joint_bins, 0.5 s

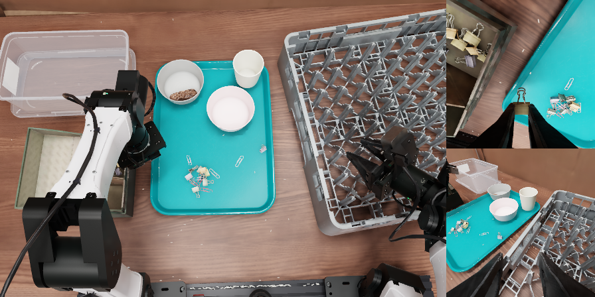R joints -21 53 30 -22 -55 -37, 272 -206 204, 69 60 -40, 65 -76 -1, 39. L joints -4 101 72 -65 0 -32, 299 234 102, -7 0 -100, 48 -88 -3, 16. Camera 61 61 906, 30 0 -95, -3 -100 -1

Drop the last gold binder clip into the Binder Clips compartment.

128 128 128 128 128 128 109 163 131 135 125 129 174 32
